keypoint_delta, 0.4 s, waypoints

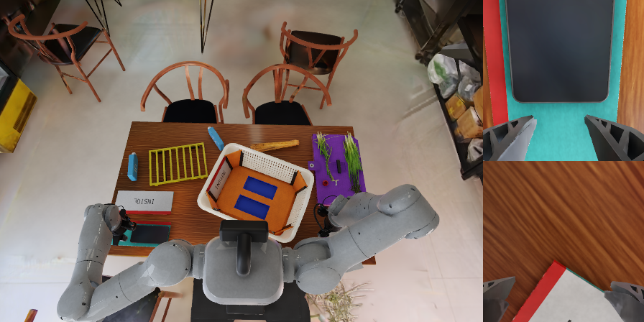R 356 1260 322, 0 100 0, 70 0 71, 77. L -524 1273 319, 0 100 0, -5 0 -100, 39. Camera 1305, -1 89 47, 100 2 0

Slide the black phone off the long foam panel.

R500500500497499497503499503 L512510499498501497499500506
